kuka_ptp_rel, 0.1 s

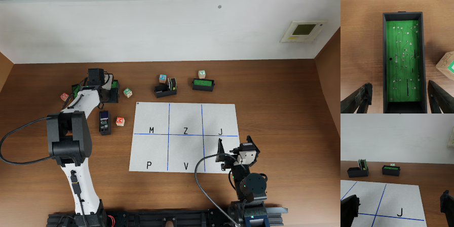R joints 4 1 1 -4 1 0, 243 -238 183, 100 5 -7, 5 -100 0, 96. L joints 2 128 92 -24 1 5, 535 259 33, 49 -1 -87, -4 -100 -1, 63. Camera -6 -3 899, 45 -2 -89, -3 -100 0

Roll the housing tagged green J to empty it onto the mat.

L: PTP_REL {A1 0.02, A2 0.31, A3 0.14, A4 0.12, A5 0.01, A6 0.02}
L: GRIP(62.5)
